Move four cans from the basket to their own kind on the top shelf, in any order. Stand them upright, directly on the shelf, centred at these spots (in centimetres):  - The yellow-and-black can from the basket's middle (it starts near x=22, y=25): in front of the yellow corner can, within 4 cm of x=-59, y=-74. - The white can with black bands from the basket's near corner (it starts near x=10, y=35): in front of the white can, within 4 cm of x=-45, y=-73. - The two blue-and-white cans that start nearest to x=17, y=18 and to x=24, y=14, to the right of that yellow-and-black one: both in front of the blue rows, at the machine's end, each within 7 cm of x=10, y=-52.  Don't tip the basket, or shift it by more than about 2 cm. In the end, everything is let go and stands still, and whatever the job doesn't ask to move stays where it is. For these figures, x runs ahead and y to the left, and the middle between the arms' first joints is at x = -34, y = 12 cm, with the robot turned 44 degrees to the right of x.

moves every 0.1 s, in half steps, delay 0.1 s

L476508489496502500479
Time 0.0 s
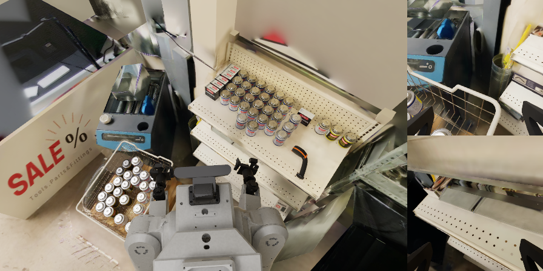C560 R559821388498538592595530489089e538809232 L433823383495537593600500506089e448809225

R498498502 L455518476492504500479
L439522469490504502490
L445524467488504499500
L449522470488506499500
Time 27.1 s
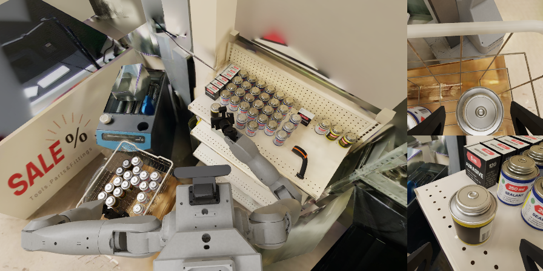C560 R520780446478542588597500524089e602795324 L378872302555576466447500415063e342734270

R482512549e488484535 L502528496
R484508539502498502500e497484530 L502522498
R493502524 L498512498
R503500520 L498510498
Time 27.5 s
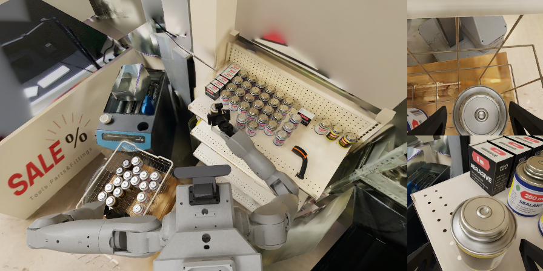C560 R516782454476541588597501526089e599793330 L379876301555576466447500415063e342737271

R497506520 L498510500
R495510520 L498512500
R489504516e499488516 L500510500
R491502514e501488516 L500508498
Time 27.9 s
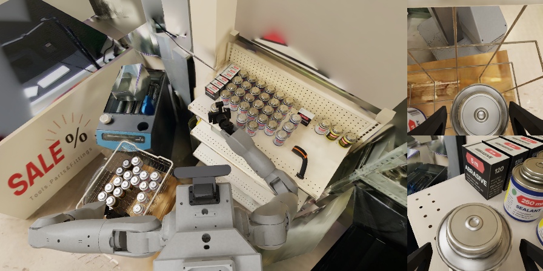C560 R517783457477541588597500525089e599792331 L379878301555576466447500415063e343739272

R495502516 L500508498
R503502518 L498508498
R499502514 L498508498
R496500506
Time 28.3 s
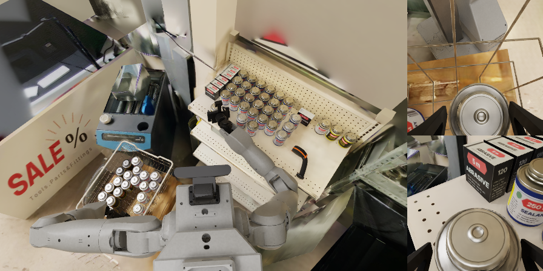C560 R516784460477541588597500525089e598791333 L379879301555576466447500415063e343740272

R494500502 Le502506492
R494500500 Le500506492
R496500500 L498502492
R496500500 L499502488
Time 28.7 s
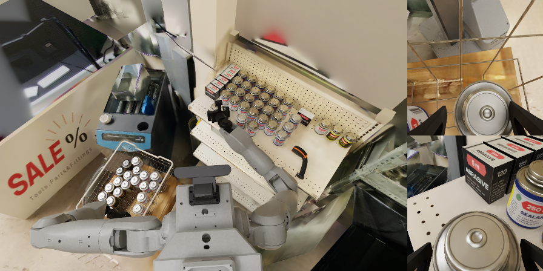C560 R516784460477541588597500525089e598791334 L379879301555576466447500415063e343741272

hold
L499498512
L500498508
hold
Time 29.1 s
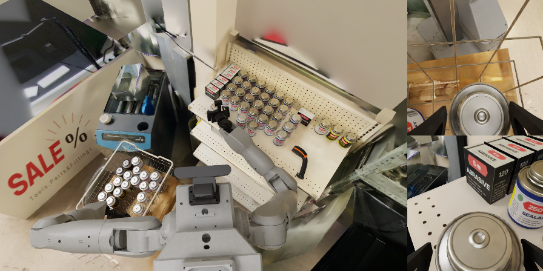C560 R515784460477541588597501525089e598791334 L379879302555576466447501415063e343741272

L500500496
hold
hold
hold
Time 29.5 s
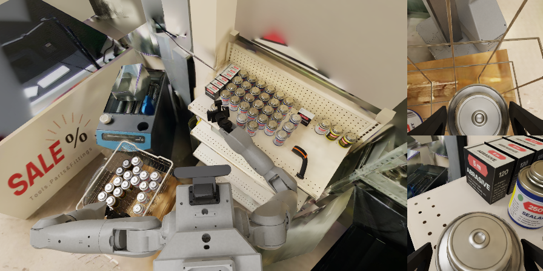C560 R516784460477541588597501525089e598791334 L379879301555576465447500415063e343741272

R500500500500500500460 L500500502500500500460
R500500500500500500460 L500500500500500500460
R500500500500500500460 L500500500500500500460
R498500500500500500460 L500500500500500500460
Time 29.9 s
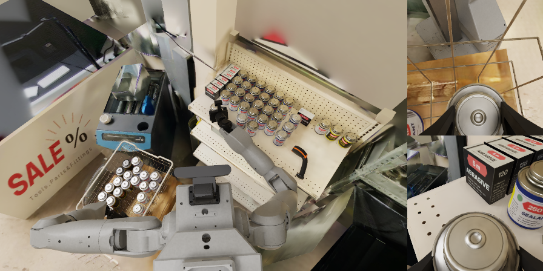C560 R516784460477541588597500525062e598791334 L379879301555576465447500415045e343741272

R500500500500500500460 L500500500500500500460
R500500500500500500460 L500500500500500500460
R500470500 L500470500
R500442500 L500440500
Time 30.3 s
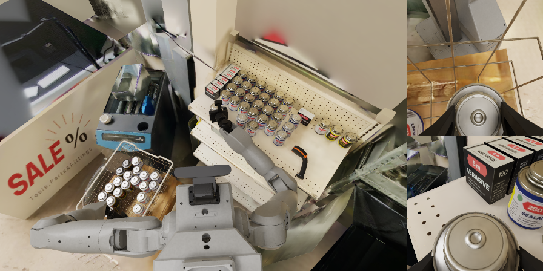C560 R516784460477541588597500525062e597791334 L379879300554576465446499416045e343738271

R500422502 L498420502
R500400506506502502490 L492418510
R500390506508502502490 L492420510
R500392506508500502490e504464538 L498420508
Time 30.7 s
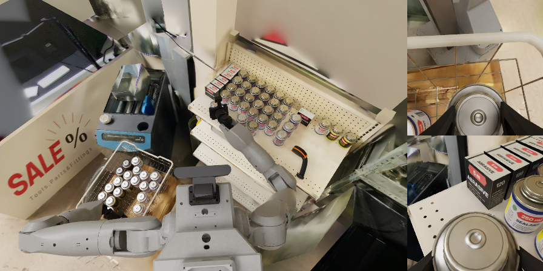C560 R516775459478545587597500525062e597789337 L379866300554576464446499416045e341730267

R498428504506500502490e509472526 L498450504
R502458504506500500490 L498478506
R510480504 L500496504
R508488502 L504496504
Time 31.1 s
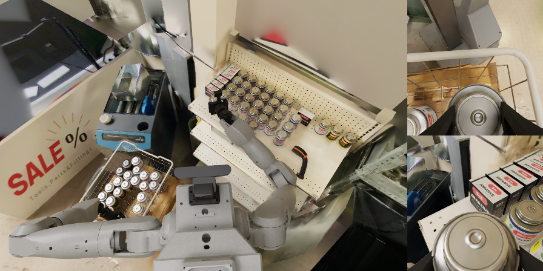C560 R514765460476543587597500526062e597785341 L378858300554576465447499415045e340722265

R506486502 L504496504
R508484504 L504496504
R506484502 L504498504
R504486502
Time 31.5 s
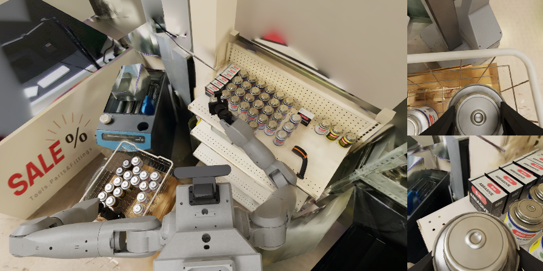C560 R515765460477543587597500526062e597785341 L378858300554576465447499415045e340723265

R502490502
R500496502
hold
hold
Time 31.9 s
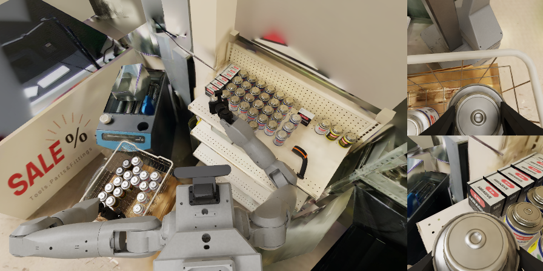C560 R515764460477542588597500525062e598785341 L378858300555576465447499415045e340722265

hold
R516484493506500502490 L495474512
R535468486514500505490 L491448526500498500490
R551466480516502503490 L492434540502492500490
R559478481514504501490e562484469 L494436546502488502490
R555490477510504502490e558488465 L508446542500488502490
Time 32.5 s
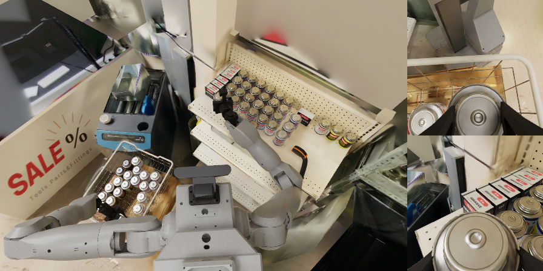C560 R523756457477531592597500524062e605784337 L378847307557575467450499413045e340717263

R555494475510506502490 L522454545500490502490
R557500475508508500490 L536462550502490502490
R553508474506508500490 L544466552502488500490
R555512475504508500490 L544470550500488500490
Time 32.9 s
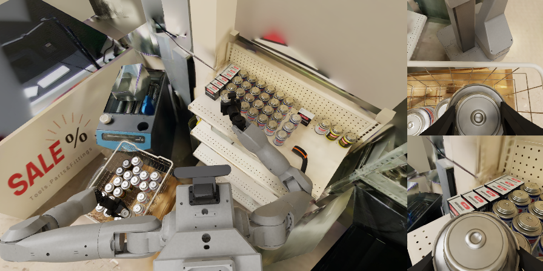C560 R534754453481524595598500520062e614782330 L385838316559576472458499409045e340715262

R559510475502510500490 L542472548500490502490
R559512475500510500490e522512455 L544472550500490502490
R557510475498508500490e518514455 L548472552500490500490
R553518472496508498490 L550472554502490500490
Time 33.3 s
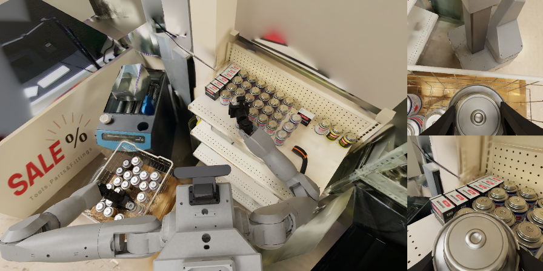C560 R547752448488522597599501512062e621782322 L393833326560576476465498406045e340716264

R547522470496508498490 L548472552502490500490
R555516473496510500490 L548470550500490500490
R559510475498510500490e518506455 L546470552500490500490
R557510475498508500490e514510455 L548470552500490500490
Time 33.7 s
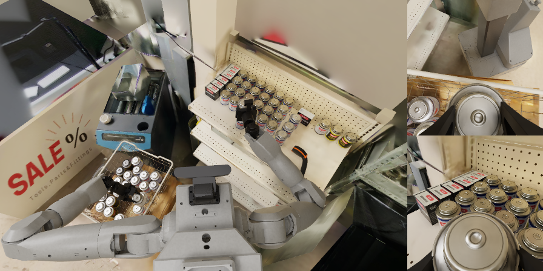C560 R558753443494523597600500506062e625783314 L402827336561576480472498404045e340718266

R553518472496508500490 L550470552500488500490
R547524470492508500490 L550470552500490500490
R553518470494508498490 L548470552500490500490
R557510473496508498490e512506457 L548470552502490500490
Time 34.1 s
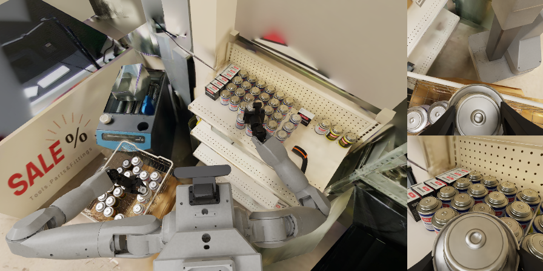C560 R568755438500525597600501500062e628783306 L411822346563577485480497402045e340722270

R557512473496510498490e504512456 L550470552502490498490
R549520472494510500490 L550470552500490498490
R543526472492506502490 L550470554500488500490
R551518472492508500490 L552468554500488500490
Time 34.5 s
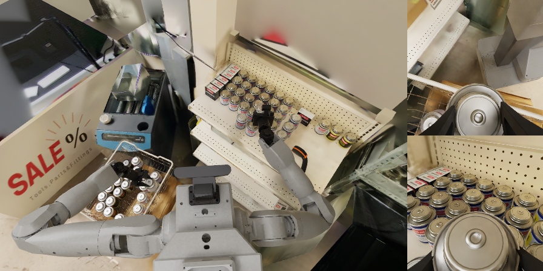C560 R579756433506527596600501494062e631783298 L420817356563577490488497401045e341727275

R559510475494510498490e508504460 L552466554502490500490
R553512474494508500490e502508460 L550468554502490500490
R549518472492508502490 L550468554502490498490
R545524472490506502490 L552468552500490498490e513546531
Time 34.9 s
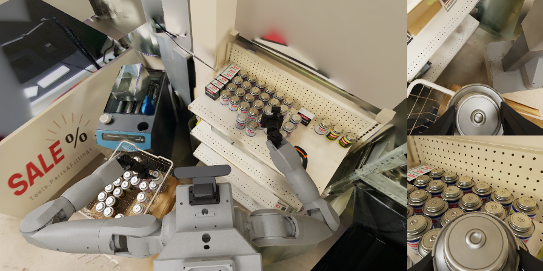C560 R592755429513530595599501486062e633783291 L429811366564577495495497400045e342733281

R551518472492508500490 L552466552500490500490e514548533
R555514473494510500490 L554472553498488500490e516552537
R553516472492508500490 L560484539496490498490
R549518472492508500490 L556482537496490498490
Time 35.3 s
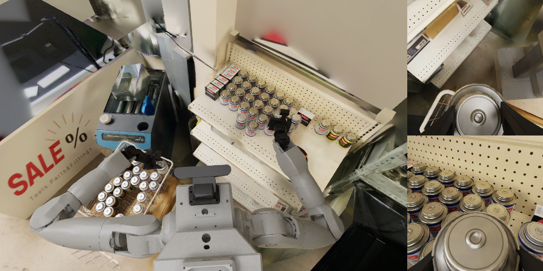C560 R602755424518532593598501480062e635782285 L437805376564577500502499400045e344739287

R551518472492508500490 L550470550500488500490
R551516472492508502490 L547460562504488500490
R553516472492508502490 L549462560502490498490
R551516474492508502490 L552466554500490498490
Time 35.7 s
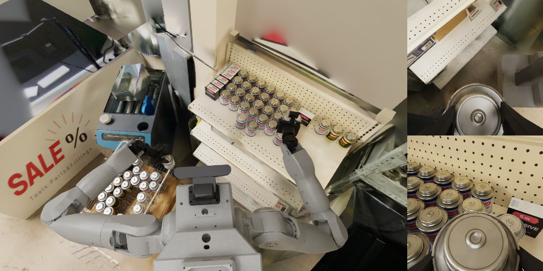C560 R613756419524536590597500474062e636781278 L446801385563577504510497401045e348746295

R551520474490508502490 L552466552500490498490
R553520474492508504490e516480465 L550462554502490500490
R557518475494510502490e518476463 L549460556502488500490
R557516473494510498490 L549462556502488498490e538536554
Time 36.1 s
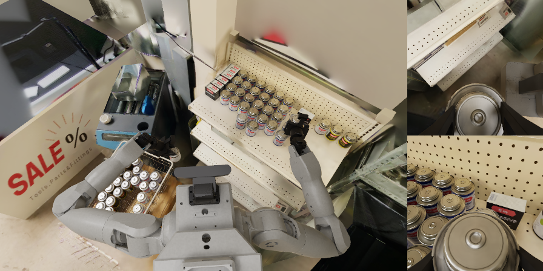C560 R624756414528539588595501469062e637780272 L456795394563577508518496402045e354753305

R553518474494508500490 L552462554502490498490e540532554
R555516475496508502490 L552468550500490500490
R557520473496510502490e508484462 L552468550500490500490
R557520473496510502490e510480460 L552462554502490498490
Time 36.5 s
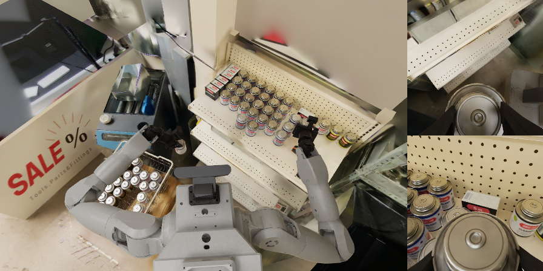C560 R637757409535540585592501461062e638778265 L466789406562578514526496404045e362759317

R555518475496510500490 L549460556502490498490
R555516475496508500490 L550460554500490500490
R555512475498508500490 L550460554502490500490e539494560
R559516473496510500490e503486468 L552460552502490498490e539488558
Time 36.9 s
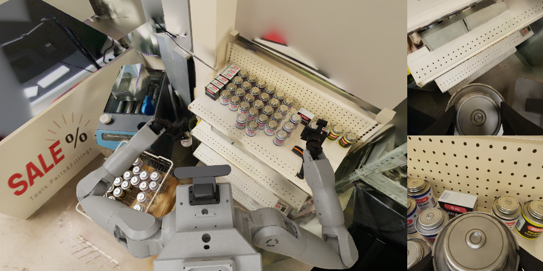C560 R646757405539540583590501457062e639776260 L474785415560578518533496406045e369761326

R557520473496510502490e505482468 L548456552502490498490
R557516473496510500490 L547456556502488500490
R557514475498510500490 L548456554502488500490e517420567
R557512475498508500490 L547450562502488500490e523416569
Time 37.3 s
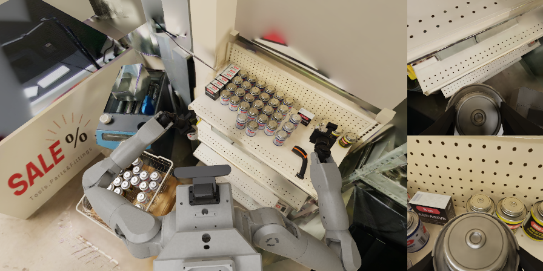C560 R659758399546540579586500450062e639774254 L484780423560577521539494408045e375754338

R559516473498510500490e501488474 L551442574504486502490e535418574
R559522473498510502490e503484472 L558440579506486500490e545426576
R555524475496510502490 L565440575506486500490e553432573
R553530478496510500490 L567446569504488500490e557444567
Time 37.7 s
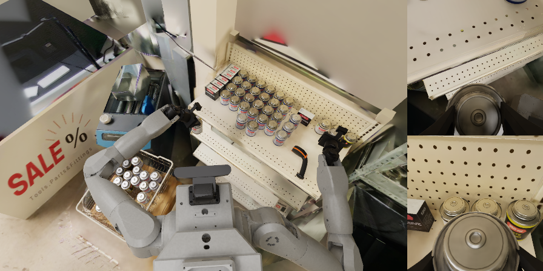C560 R669760394550540576583501445062e638773250 L490776433557578526547495412045e379745347

R553534480498510500490 L565450561504490500490
R551544480498510502490 L559462557504492500490
R549548482498510502490 L556478553502494500490
R541552488498508500490 L558488551
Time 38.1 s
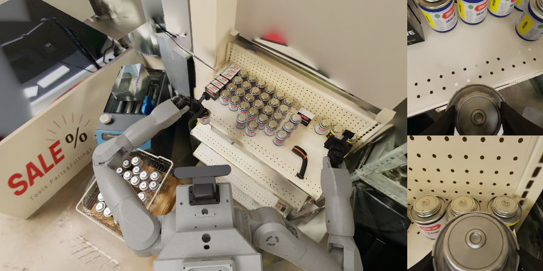C560 R679765391555541573579500439062e637773248 L502769445555578531553496415045e390738358

R535558490498508500490 L558490551e560458543
R520540493 L539488530e533448530
R518536495 L533480532
R518534497500502500490e490514502 L532480538
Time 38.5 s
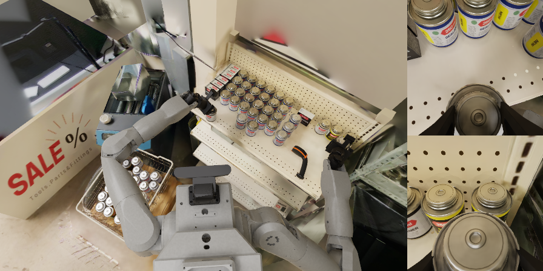C560 R684774390558540570577500436062e636775247 L512771451555578529553494415045e401732365

R518540495e488516501 L530494541
R510528496 L523500517e521462515
R510522496 L518508505e512458511
R510516500 L509496512
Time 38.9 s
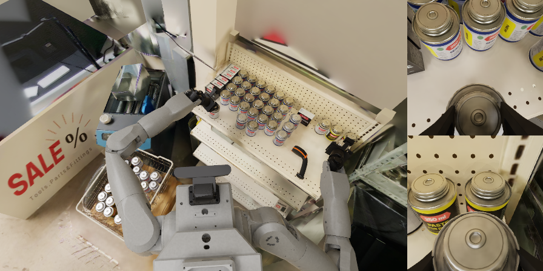C560 R686780389559541570576500435062e634777247 L516775455554579529553494416045e405729368

R510520498 L509488520506500498490
R506520498 L503496514
R506516498 L506504506
R508516498 L508508506e508492504
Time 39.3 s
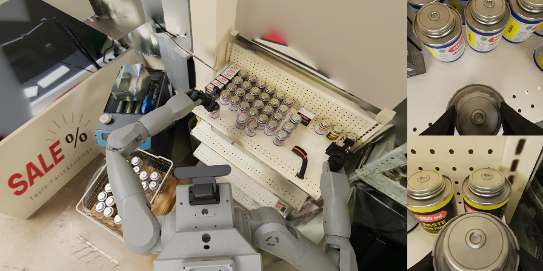C560 R688782390559540570576501435062e634777247 L516775458554578531554496416045e407727368

R506518498 L510510506e510492504
R506518498 L508504506
R504512498 L504502504
R504508496
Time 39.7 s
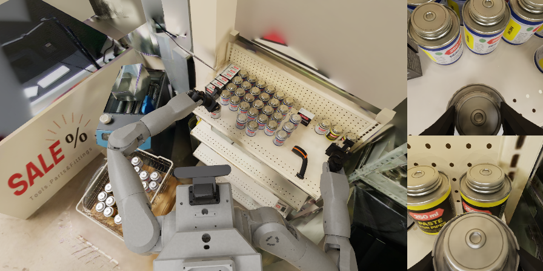C560 R688784390559540570576501435062e634777247 L518776459555577531554496416045e408726369

R502508496
R502508496
R502508496
R502508496
R502508498
R502506498
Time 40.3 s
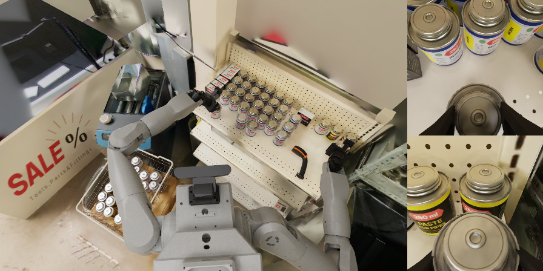C560 R688784390559540570576501435062e634777247 L518776459555577531553496416045e408726369

R500504498
hold
R500502500498502500529 L498502500500498500524
R500502500498502500529 L498502500500498500524
R498504500498500502525 L500502498500500500522
R496504500500500502506 L500504496
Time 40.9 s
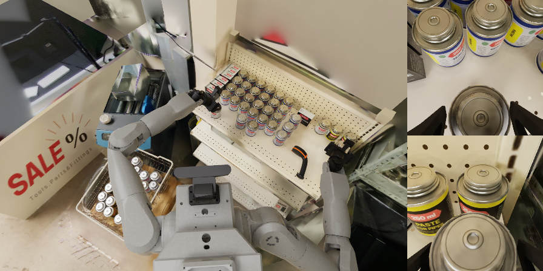C560 R689784389560540569576500435089e634777247 L518775460555577532554497416067e408726369

R498504500 L498504498
hold
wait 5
R487482485 L488474491
R473462469 L477448485
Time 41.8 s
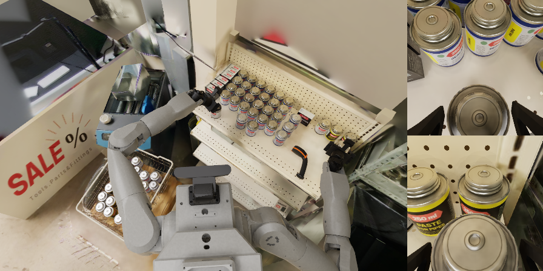C560 R689783389560540569576500435089e634777246 L518776459555577532554496416068e407726369

R464450462 L455448478
R460460462 L441454477502496500500
R451468470498496500500e475520479 L429484469502494500500
R445468475e475520483 L430506463500494500500
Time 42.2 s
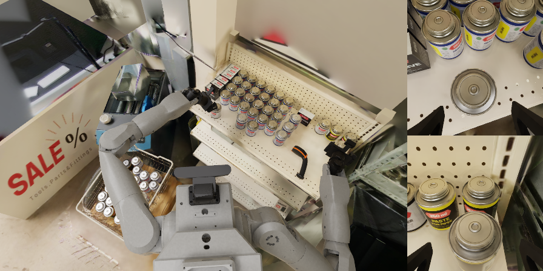C560 R680773382559540570576500435089e631779241 L509766453555577533554498416068e397723364

R443470483500492500500 L434522457498494500500
R436472495500486500500 L436528457e436504459
R436478501500486500500 L442534457500496500500e440506459
R432488507498486500500 L444534459502494500500
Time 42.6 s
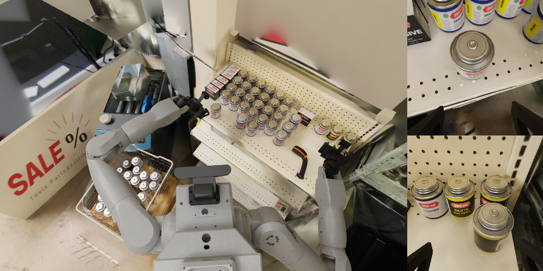C560 R669766381555540574580500440089e628780239 L497773444553577534556497418068e384725356

R429494511498484500500 L448528462502494498500
R429494513500484500500 L448536458500494498500
R431492515500484500500 L446540457500494500500
R431492517500484500500 L446542455
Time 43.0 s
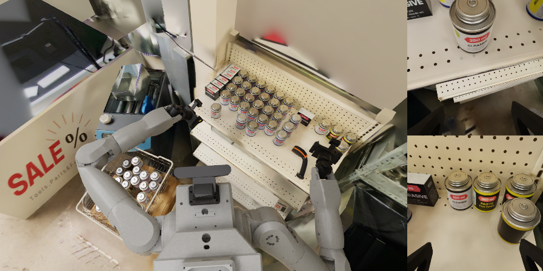C560 R657765383547540578585501448089e628780238 L489777437553576537559498419068e376727349

R431490517500484498500 L446542457498494500500
R429490517500484498500 L446538459500494500500
R429490519498484498500 L446540459500494500500e459530444
R431490519498484500500 L446540457e459532442
